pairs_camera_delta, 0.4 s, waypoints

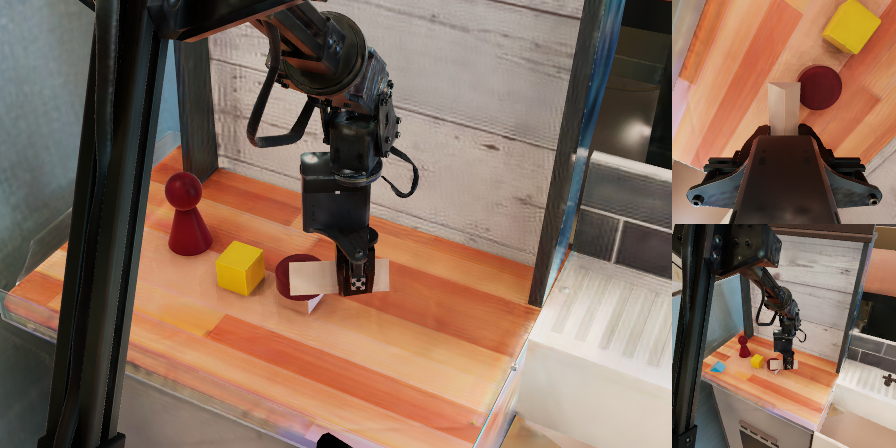R 12 35 714, -1 78 63, -8 -62 78, 25. Camera 530, 0 -78 -63

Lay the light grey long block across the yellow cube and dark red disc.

position x=-50 y=-26 z=+19 rotation rx=+0.9 ry=+19.6 rz=+14.5 grip=-12
